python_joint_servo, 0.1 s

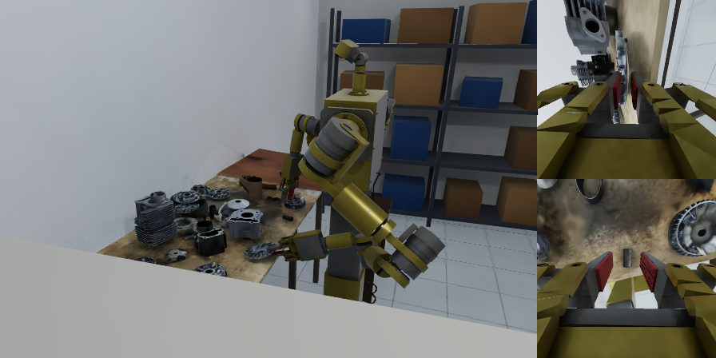R joints -79 115 -164 116 -6 -140 -94, 292 -112 101, 14 1 -99, -26 -96 -5, 39. L joints -33 -78 152 -107 122 62 -10, 230 211 30, 93 -3 -37, -37 2 -93, 13. Camera -236 1391 773, 36 -87 -34, -93 -38 0
right.servo_j([-1.374, 2.005, -2.856, 2.032, -0.100, -2.451, -1.637])
right.gripper.move(0.039)
left.servo_j([-0.570, -1.369, 2.652, -1.864, 2.122, 1.089, -0.172])
left.gripper.move(0.013)

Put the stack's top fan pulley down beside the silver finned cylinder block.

right.gripper.move(0.040)
left.servo_j([-0.568, -1.367, 2.652, -1.864, 2.123, 1.090, -0.183])
left.gripper.move(0.030)
